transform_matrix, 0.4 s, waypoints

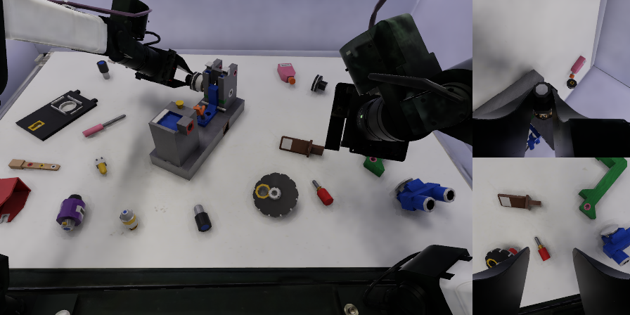R 236 -249 138, 68 -19 -71, -24 -97 2, 62. L 526 74 76, 60 -40 -69, 62 -32 72, 24. Camera -85 -25 483, 64 -4 -76, -3 -100 3
right matrix: 0.689 -0.243 0.683 0.236 -0.156 -0.970 -0.188 -0.249 0.708 0.023 -0.706 0.138; gripper: 0.062
left matrix: 0.510 0.620 0.596 0.526 0.858 -0.319 -0.403 0.074 -0.060 0.717 -0.695 0.076; gripper: 0.024

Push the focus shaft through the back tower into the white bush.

right matrix: 0.690 -0.243 0.682 0.236 -0.155 -0.970 -0.188 -0.249 0.707 0.024 -0.707 0.138
left matrix: 0.509 0.622 0.595 0.522 0.859 -0.317 -0.402 0.073 -0.061 0.715 -0.696 0.078; gripper: 0.000
